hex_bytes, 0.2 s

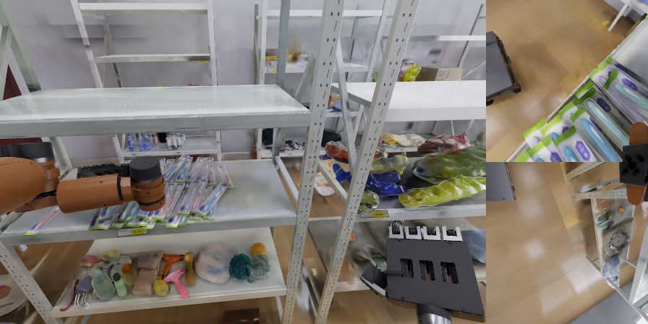R 380 473 365, 40 85 34, -75 51 -42, 47, tips -96 -74 149, -100 -121 152, -76 -139 151, -37 -90 44, -18 -109 36. L -498 530 717, -15 99 5, -99 -15 -3, 45, tips -97 76 148, -100 121 152, -76 139 149, -37 90 43, -18 109 35. Base. Head 14 28. Camera 619, 0 47 88, 100 0 0

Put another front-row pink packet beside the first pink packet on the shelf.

800800800800800800B1D80080080080080080080080080080080080080080080080E58A79780E7EB7F5B448008008008008008008008008008008008008008008008028007FD800800
